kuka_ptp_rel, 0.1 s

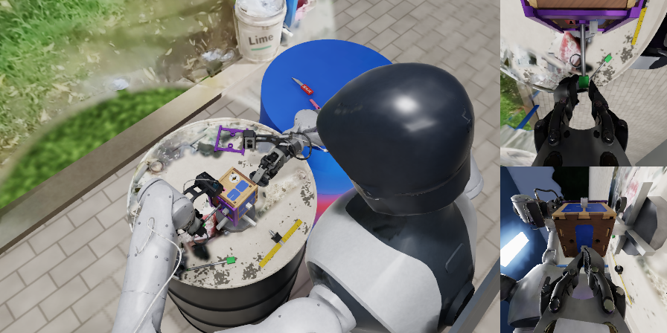R joints -36 -43 18 -80 61 -18 60, 385 -39 133, -6 100 -1, 0 -1 -100, 0. L joints -2 -34 -5 -108 4 -36 -73, 387 177 162, 2 -27 -96, -100 -7 0, 17. Camera -13 398 1192, 36 -37 -86, -72 -70 0

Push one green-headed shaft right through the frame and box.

L: PTP_REL {A1 -0.10, A2 -1.88, A3 0.04, A4 0.30, A5 -0.03, A6 1.53, A7 -0.17}
L: GRIP(0.0)
